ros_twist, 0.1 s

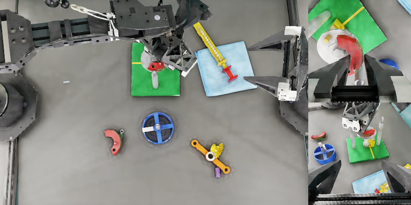R 48 -220 227, 17 92 -36, 98 -19 -1, 62. L 94 -28 130, 0 0 -100, -64 -77 0, 20. Camera -152 -14 805, 20 2 -98, -1 -100 -3

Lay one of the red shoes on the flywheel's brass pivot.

right_twist: {linear: {x: 0.000, y: 0.000, z: 0.000}, angular: {x: 0.00, y: 0.00, z: 0.00}}
right_gripper: {position: 0.062}
left_twist: {linear: {x: -0.002, y: -0.001, z: -0.015}, angular: {x: 0.00, y: 0.00, z: 0.00}}
left_gripper: {position: 0.000}
